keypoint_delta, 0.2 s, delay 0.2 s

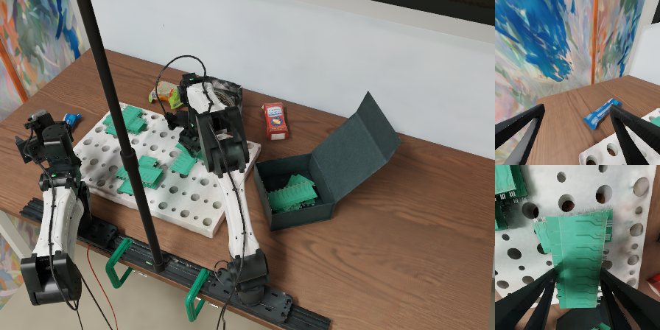R -138 946 912, -7 99 10, 53 -5 85, 59. L -574 843 869, -71 6 70, 70 6 71, 91. Camera 1050, 1 75 67, 100 -1 0

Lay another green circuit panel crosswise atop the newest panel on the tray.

R475520513502499508471499499 L500500500503500503497500497
